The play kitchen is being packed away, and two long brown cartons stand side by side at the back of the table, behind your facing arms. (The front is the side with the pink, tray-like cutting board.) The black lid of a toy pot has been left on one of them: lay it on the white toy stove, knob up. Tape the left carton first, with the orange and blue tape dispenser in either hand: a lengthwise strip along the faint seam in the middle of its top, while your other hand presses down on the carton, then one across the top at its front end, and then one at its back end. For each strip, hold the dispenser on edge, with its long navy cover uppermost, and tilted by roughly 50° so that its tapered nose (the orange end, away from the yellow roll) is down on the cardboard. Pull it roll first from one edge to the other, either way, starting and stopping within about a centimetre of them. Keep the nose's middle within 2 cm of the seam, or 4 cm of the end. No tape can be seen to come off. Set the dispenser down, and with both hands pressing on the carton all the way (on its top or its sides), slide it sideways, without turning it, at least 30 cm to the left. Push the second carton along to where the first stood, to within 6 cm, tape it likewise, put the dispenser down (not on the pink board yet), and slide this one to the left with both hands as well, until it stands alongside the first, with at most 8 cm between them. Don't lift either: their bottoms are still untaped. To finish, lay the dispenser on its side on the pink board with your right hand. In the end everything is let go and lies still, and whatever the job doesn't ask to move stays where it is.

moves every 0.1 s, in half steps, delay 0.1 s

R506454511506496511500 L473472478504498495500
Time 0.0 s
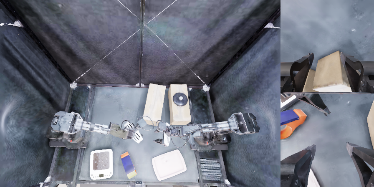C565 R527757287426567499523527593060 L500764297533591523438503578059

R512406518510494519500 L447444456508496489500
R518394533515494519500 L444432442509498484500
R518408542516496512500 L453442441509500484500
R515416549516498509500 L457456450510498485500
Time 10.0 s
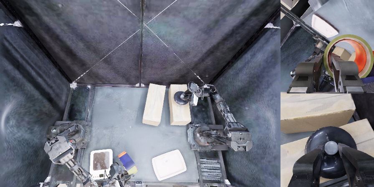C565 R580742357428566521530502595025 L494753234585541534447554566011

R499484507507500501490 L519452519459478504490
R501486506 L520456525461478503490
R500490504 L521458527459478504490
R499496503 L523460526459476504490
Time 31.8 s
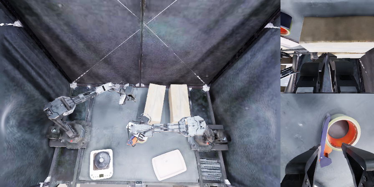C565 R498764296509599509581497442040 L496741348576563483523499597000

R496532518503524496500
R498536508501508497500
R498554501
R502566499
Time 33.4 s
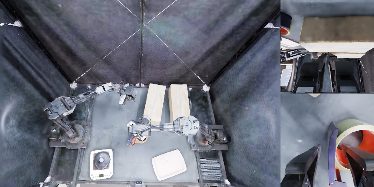C565 R497780299510599509573499431040 L496741348576563483523499597000

R506522499
R506520499
R507520496
R504516500
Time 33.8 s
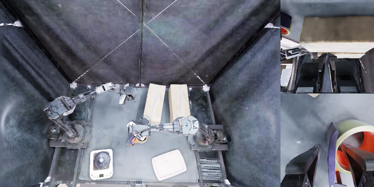C565 R498782299512599509573498431040 L496741348576563483523499597000

R502508499
R502504499
hold
hold
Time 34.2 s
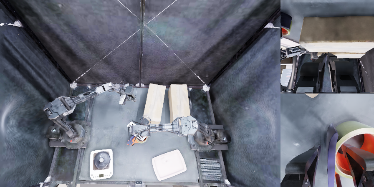C565 R498783299512599509572497431040 L496741348576563483523499597000

R500502500500500500461
R500502500500500500461
R500502500500500500476
R500500500500500500487
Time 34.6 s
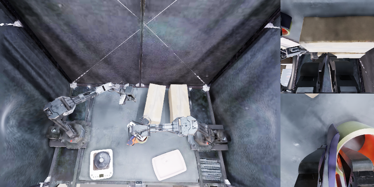C565 R498783299512599509572497431014 L496741348576563483523499597000

R500498500500500500487
R500500500500500500487
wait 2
R500460500
R500420500
R496424500
R488440499499500507490
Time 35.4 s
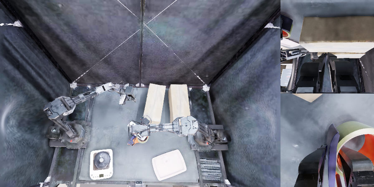C565 R500780299516598510572495431014 L496741348576563483523499597000

R487464500499500507490
R488468499499500507490
R486468499500500509490
R486470499500500509490
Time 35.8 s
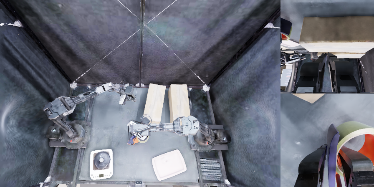C565 R499776299516598509572495431014 L496741348576563483523499597000

R490476498501500506490
R493486499
R497492499
R500496500
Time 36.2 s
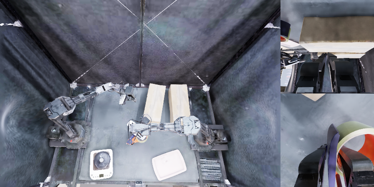C565 R498774299513599510572497431014 L496741348576563483523499597000

hold
hold
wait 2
R501478497499490512490
R499450494499480523490
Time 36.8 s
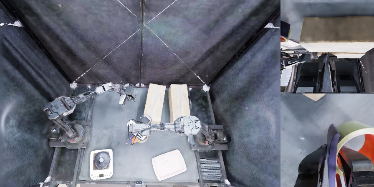C565 R498772299511599510573499432014 L496741348576563483523499597000

R503444496501472531490
R505454497502470533490
R509464500504468532490
R511466503505468531490
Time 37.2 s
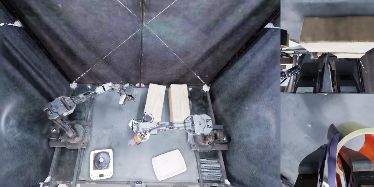C565 R498761298488599510583516446014 L496741348576563483523499597000

R512466510508470532490
R510468510509472534490
R514470513511472533490
R516470517511474533490
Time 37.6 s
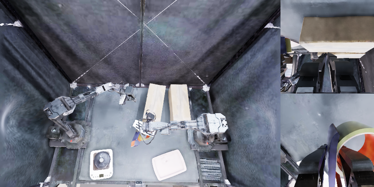C565 R499752298465593510586536464014 L496741348576563483523499597000

R515472519513476534490
R516474521515476533490
R515476519519476531490 L531506495498500496500
R516476521519480531490 L560512493498500492500
